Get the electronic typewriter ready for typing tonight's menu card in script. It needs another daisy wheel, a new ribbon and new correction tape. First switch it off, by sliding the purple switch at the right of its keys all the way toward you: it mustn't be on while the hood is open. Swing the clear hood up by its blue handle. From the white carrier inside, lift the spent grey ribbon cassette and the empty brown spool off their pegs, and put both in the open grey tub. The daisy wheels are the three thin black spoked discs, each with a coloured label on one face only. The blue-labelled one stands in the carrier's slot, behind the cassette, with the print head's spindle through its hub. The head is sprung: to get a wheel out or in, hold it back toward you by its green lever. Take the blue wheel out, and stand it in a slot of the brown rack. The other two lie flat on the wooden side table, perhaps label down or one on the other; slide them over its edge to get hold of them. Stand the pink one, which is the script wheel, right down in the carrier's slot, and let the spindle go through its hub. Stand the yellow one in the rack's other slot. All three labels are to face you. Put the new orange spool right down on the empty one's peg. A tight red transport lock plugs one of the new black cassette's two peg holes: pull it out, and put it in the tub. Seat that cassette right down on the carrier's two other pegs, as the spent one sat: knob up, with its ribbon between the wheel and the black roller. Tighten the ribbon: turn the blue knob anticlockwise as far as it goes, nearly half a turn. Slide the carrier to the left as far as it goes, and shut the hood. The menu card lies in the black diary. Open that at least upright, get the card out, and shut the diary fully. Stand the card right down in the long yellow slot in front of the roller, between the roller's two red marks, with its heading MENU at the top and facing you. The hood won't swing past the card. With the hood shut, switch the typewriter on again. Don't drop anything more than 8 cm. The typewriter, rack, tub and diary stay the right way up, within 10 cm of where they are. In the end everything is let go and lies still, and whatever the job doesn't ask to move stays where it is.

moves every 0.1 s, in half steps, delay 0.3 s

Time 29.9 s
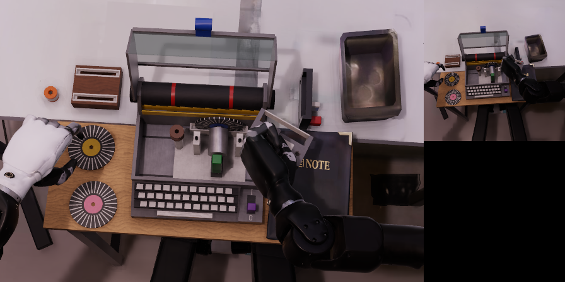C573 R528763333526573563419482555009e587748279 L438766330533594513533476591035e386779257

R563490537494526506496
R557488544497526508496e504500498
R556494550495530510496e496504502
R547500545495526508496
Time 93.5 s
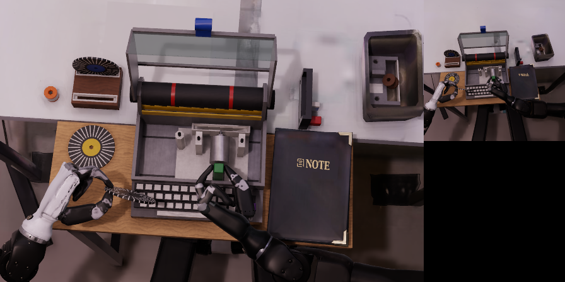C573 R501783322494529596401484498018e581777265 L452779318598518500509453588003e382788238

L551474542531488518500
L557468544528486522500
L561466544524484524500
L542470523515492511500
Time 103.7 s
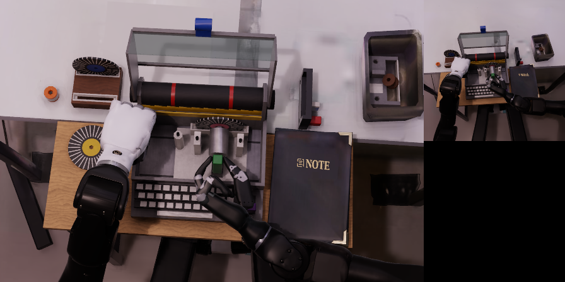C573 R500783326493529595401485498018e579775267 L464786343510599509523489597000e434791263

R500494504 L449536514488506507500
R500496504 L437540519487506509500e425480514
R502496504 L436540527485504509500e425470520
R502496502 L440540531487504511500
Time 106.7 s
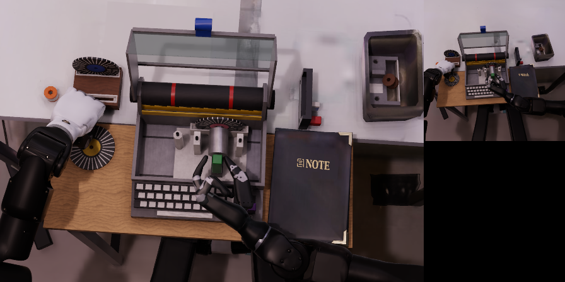C573 R500783326493529595401485497030e580776266 L437812354495599485532515593000e406778272

R509496455 L487522429492500505500
R506498475 L484524417494500502500
R505502492 L480524415494500500500
R506504502 L480524415494498500500
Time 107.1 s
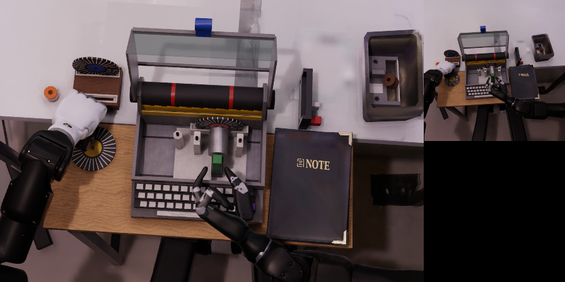C573 R500781319493529595401484497030e581777264 L438812349494599485533516593000e403780269

R506504502e503490508 L479524413494498502500
R504504502e501488510 L481524413492498503500
L482522417492498503500e458514445
R502498504 L486522443492500503500e463502463
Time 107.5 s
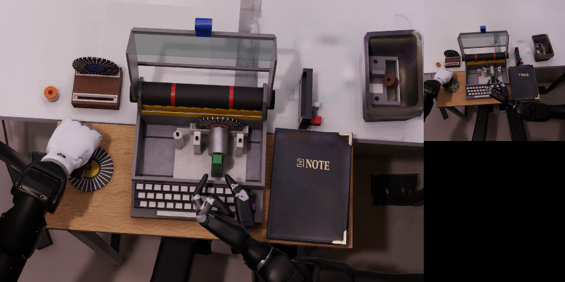C573 R500781317492530595401484497030e582777264 L436812336495599486534515593000e397786259

L486522447492500505500
L488522447494500502500
L488522447494500502500
L487522455492498503500
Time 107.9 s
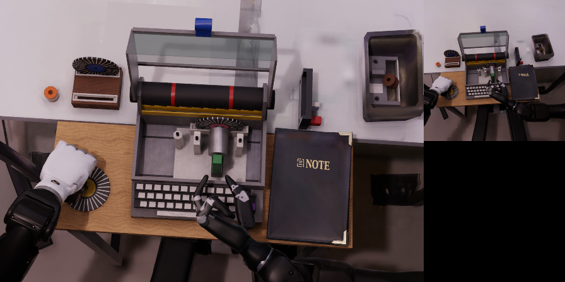C573 R500781317493529595401484497030e582776264 L434812326495599486533515593000e391788251

L489522461492498503500
L491522465492498503500
L491522467492500503500e485498483
Re501490508 L492520473492500505500e485496489
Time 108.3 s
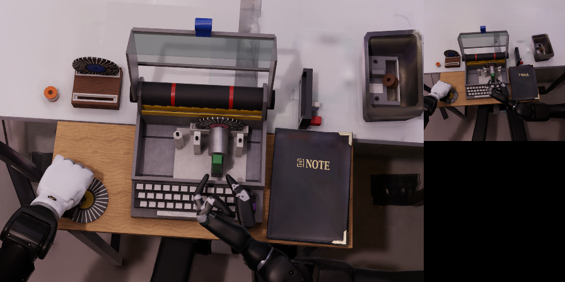C573 R500781317493529595401484497030e582775265 L433812320496599487534514593000e388789247

Re501490510 L492518477492500505500
L495512482490498503500
L497506486492498503500
L497502488494500502500
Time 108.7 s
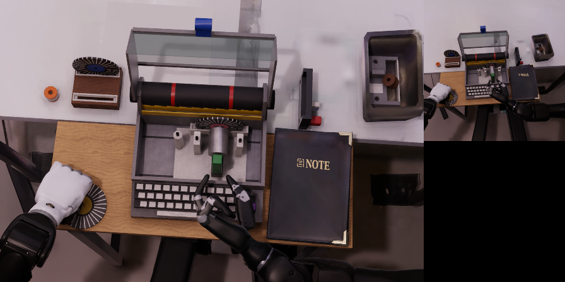C573 R500781317493529595401484497030e582775265 L433812317495599487533514593000e386788245

L499504490
L500504494
L500504496
L500504496
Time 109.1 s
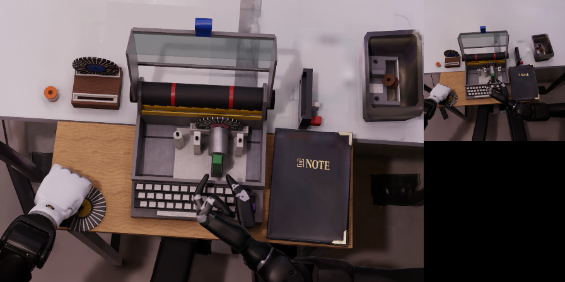C573 R500781317493529595401484497030e582774266 L432812316494599484533517593000e386788245

L500504494
L500504496
L500504496
L500504496
L500502498
L500502498
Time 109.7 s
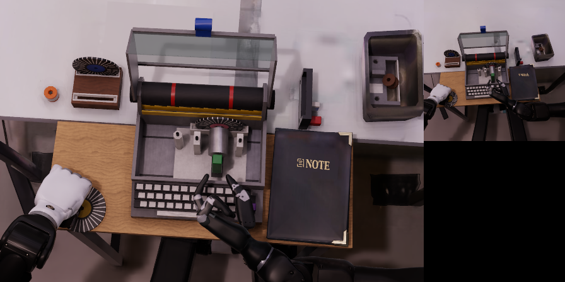C573 R500781317493529595401484497030e582774266 L432812315494598484533518593000e386788246

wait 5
L504500504
L507498510
L509502517
L512506523
L509514513
L506524502
L501520488
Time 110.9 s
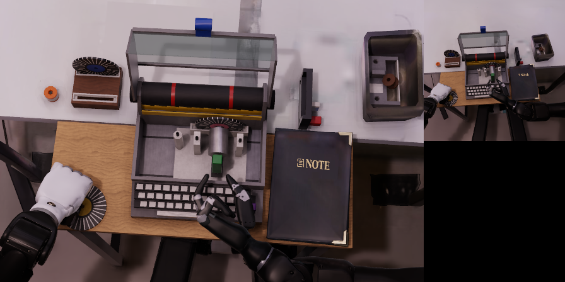C573 R500781317493529595401484497030e582774266 L433812318494598483532518593000e387788247

L496518474
L495518462494500500500
L493518454494500502500
L493518464492500503500
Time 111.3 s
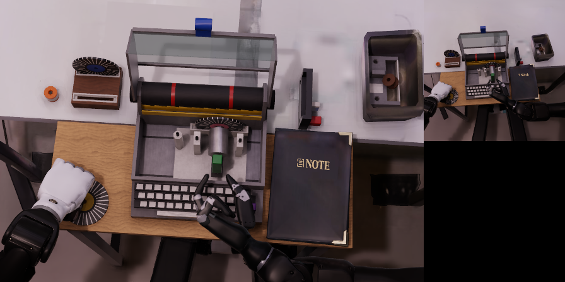C573 R500781317493529595401484497030e582774266 L433812318495599486532515593000e387788246

L496516474492500503500
L497504484494500502500
L499494488
L499476492
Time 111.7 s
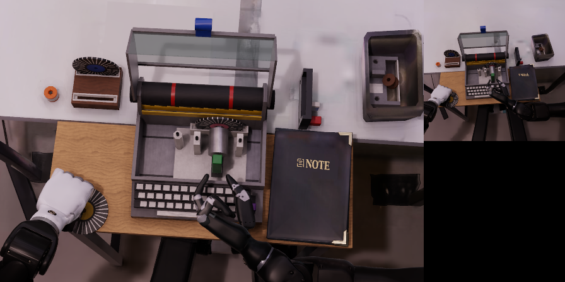C573 R500781317493529595401484497030e582774266 L433812314495599486532515593000e386789243

L500458498
L501462508
L501474516508500497500
L501486512
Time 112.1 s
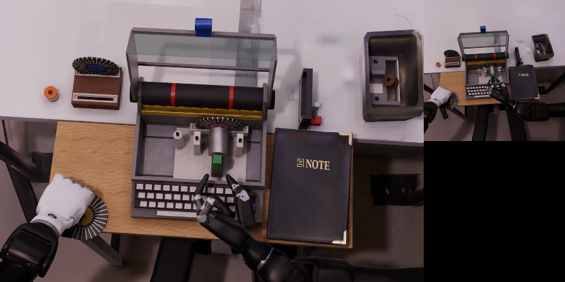C573 R500781317493529595401484497030e582774266 L433811310493597479532522592000e386788244

L499486510
L499486510
L499488510
L501490508
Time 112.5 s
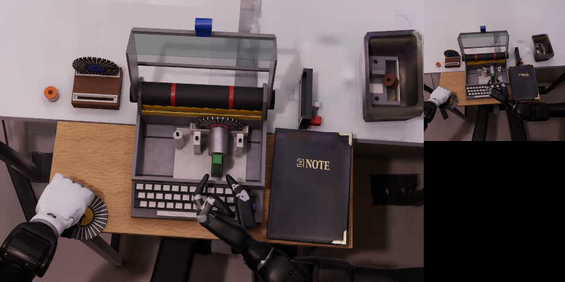C573 R500781317493529595401484497030e582774266 L433809310493598480533521592000e385787245

L500494506
L500496504
hold
hold
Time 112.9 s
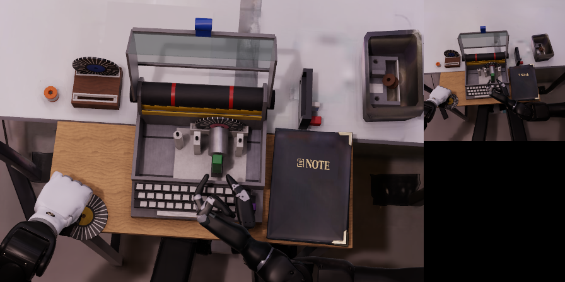C573 R500781317493529595401484497030e582774266 L433808311494598481533520592000e385787245

hold
R518490503489506511488 L479502494495506486522
R535478505480514522488 L459504485490512471522
R541468509478518526500 L430508479486508471514
R541472509476518526500 L426512475484506471500
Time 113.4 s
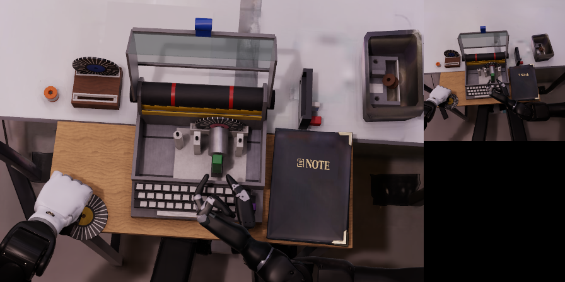C573 R502782318494533594402482500030e583774266 L435807311499598481537518591005e383786244

R541478513478518524500 L434510475484504471500e447464456
R539480517478518524500e511510481 L438510473482502471500e453464461
R540484521476518524500e507514481 L444506470480502471500
R540488523476520526500 L448506470478498472500
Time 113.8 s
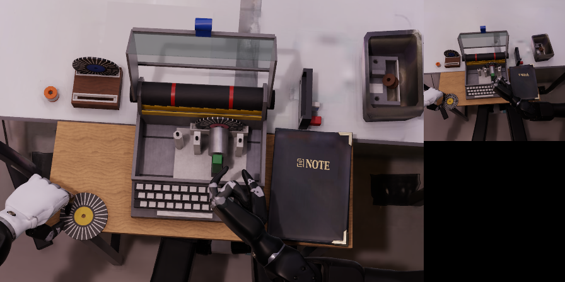C573 R510777321499548588407467517025e585774264 L424807307522593472547515587016e374781236

R540494527478520524500 L456502471478494472500
R540498529478518524500 L462500471476492472500
R540498531478520524500 L468500468474492472500
R539498533478520524500e491514493 L472498470474490474500
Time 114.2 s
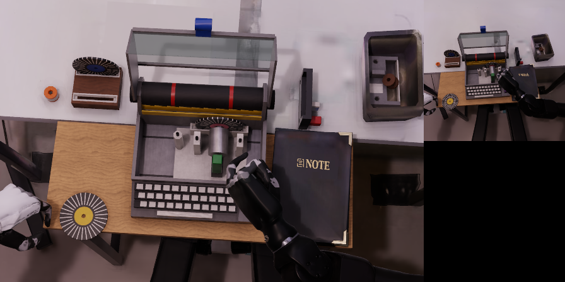C573 R519776326500563577418456536025e587774262 L415806302542581460551516585016e368777231

R537498533478520524500e487518493 L476496472474488476500e485486481
R534506532476520524500 L478496472472486476500e484486479
R534510532476518524500 L478498474470484480500
R537506535476520524500 L484500473470484480500
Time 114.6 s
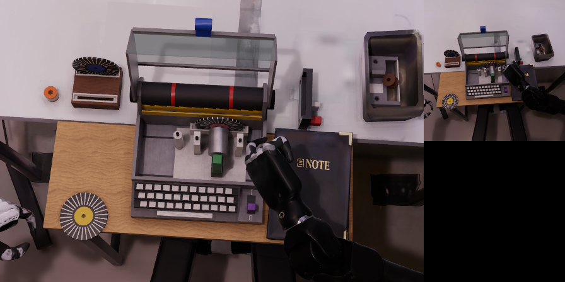C573 R527775332498575566433450555025e587774262 L410803297561562451549519585016e365775227

R539502537478520522500e484508505 L490498475470482480500
R537502537478520522500e480510505 L492496475470480480500
R533510534476520526500 L496496476472480480500
R530514532476518524500 L498498478473480482500
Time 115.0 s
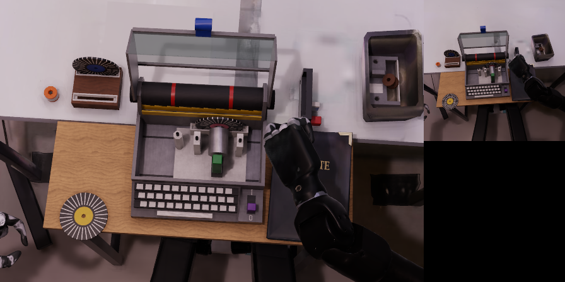C573 R536778339493586551449453572025e585775263 L407802294575541449542530586016e363774223

R533508536478518524500 L502500480471478484500e490490469
R533506538478520524500 L505500482471476484500e490488469
R533508536476520524500e475496520 L505502482471478488500
R529510534476520524500e474496522 L507506481471478488500
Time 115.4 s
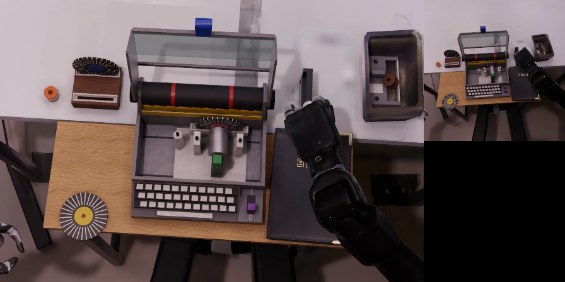C573 R542782345482592536467460586025e582775265 L406801291588521456533540585016e362773218

R520516533476518526500 L511504485471476486500
R518518531476518526500 L511504489471476488500
R520518531476518524500 L515506491473476488500e488480479
R516518529476518524500 L519506493473474488500e479466486
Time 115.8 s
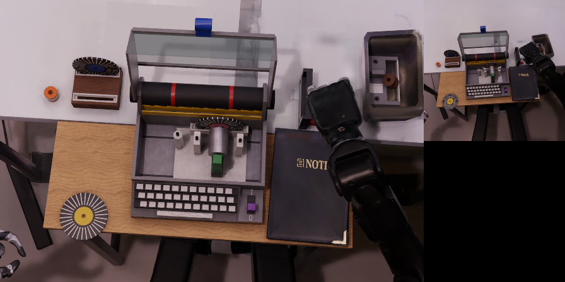C573 R549786351470593522486473595025e579773269 L407801289595504470523555580016e361771212

R512520527476518524500 L517514487469478494500
R506522528476518526500 L517514489471478494500
R500524522476518526500 L519514493471476494500
R495526518476518524500 L522516494470476496500e479456516
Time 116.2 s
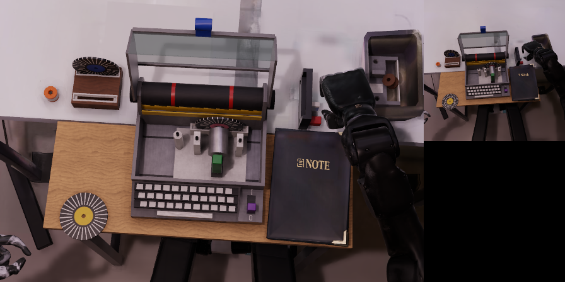C573 R554792355456589510503490599025e575770274 L410802289599491490513568572016e359767210

R493514513485508515500 L524516496472478496500e486466521
R492502507496502504500 L524510502474478496500
R494496504 L525510508476476496500
R494496502 L529514506476476496500
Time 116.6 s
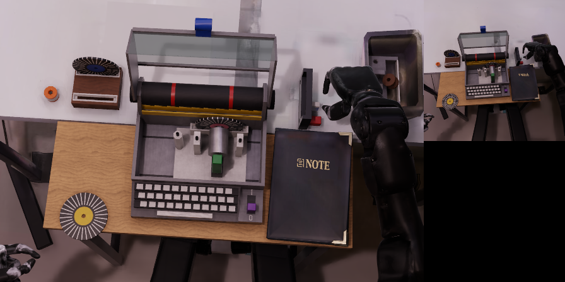C573 R555798358444583502514508599025e571766278 L413805288598487512504582558016e355761211

R496498502 L531516508474474496500
R496498502 L533516510473474494500e506510532
L533516512475474494500e507508538
L529516516476474498500
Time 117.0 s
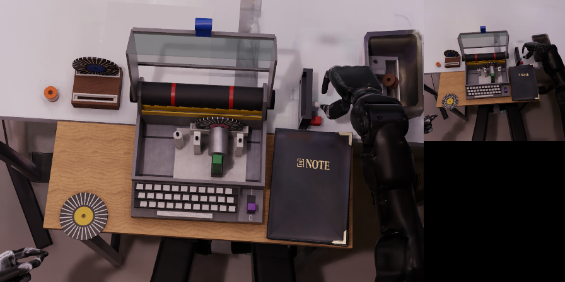C573 R554797358444583502514508599025e570765279 L416809289594490534495591541016e355760215

L529514518478474498500
L533510516480476496500
L525506510488486497500e507504538
L521504510490486499500e505496540
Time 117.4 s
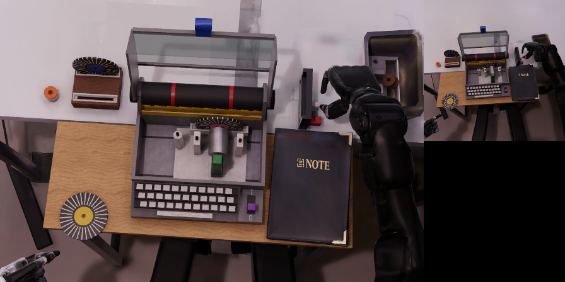C573 R554797358444583502514508599024e570765279 L421813291585497553490597521016e357763221

L515506511486484501500
L517504511486484499500
L517502507492490497500
L517502507492488499500e508498531
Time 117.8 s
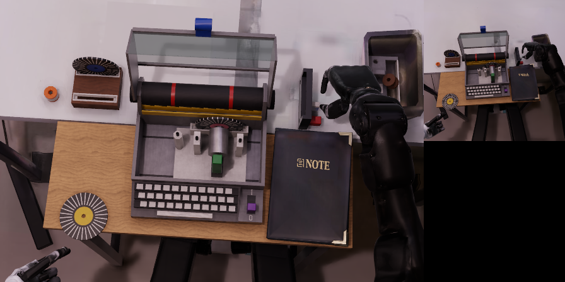C573 R554797358444583502514507599024e570765279 L424815292577504563488599509016e360766227

L513506509486482499500e509496541
L517504511486484499500
L513500511492488501500
L512498505e506494522
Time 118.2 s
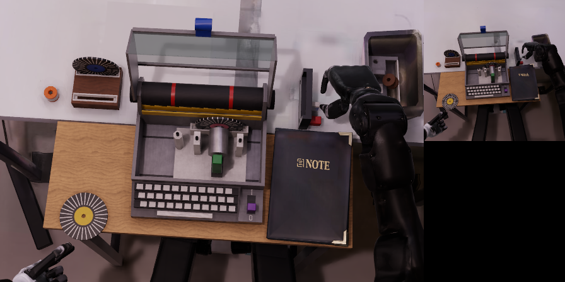C573 R554797358444583502514507599024e570765279 L426817292570510570488599498016e362768231

L506500502e499488514
hold
hold
hold
